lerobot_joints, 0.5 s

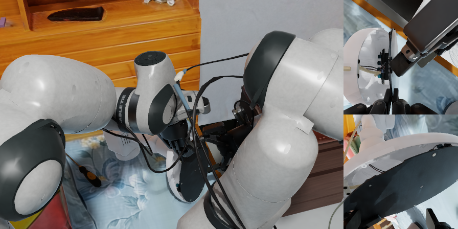R joints 14 -14 -65 -156 37 104 -36, 283 -262 84, 19 86 -47, -47 -34 -81, 89. L joints -29 -7 -24 -140 -19 141 20, 287 -213 108, -3 -23 -97, -86 -50 14, 7. Camera -353 52 915, 69 -25 -68, -34 -94 0
{"right_j1.pos": 13.5, "right_j2.pos": -13.7, "right_j3.pos": -64.7, "right_j4.pos": -155.7, "right_j5.pos": 36.6, "right_j6.pos": 104.4, "right_j7.pos": -36.0, "right_grip.pos": 100, "left_j1.pos": -28.7, "left_j2.pos": -7.0, "left_j3.pos": -24.2, "left_j4.pos": -140.1, "left_j5.pos": -19.4, "left_j6.pos": 141.4, "left_j7.pos": 19.9, "left_grip.pos": 8}

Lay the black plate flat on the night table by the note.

{"right_j1.pos": 11.2, "right_j2.pos": -15.5, "right_j3.pos": -63.9, "right_j4.pos": -155.4, "right_j5.pos": 33.2, "right_j6.pos": 103.1, "right_j7.pos": -33.8, "right_grip.pos": 100, "left_j1.pos": -29.1, "left_j2.pos": -7.2, "left_j3.pos": -25.1, "left_j4.pos": -139.1, "left_j5.pos": -19.5, "left_j6.pos": 140.4, "left_j7.pos": 18.2, "left_grip.pos": 0}
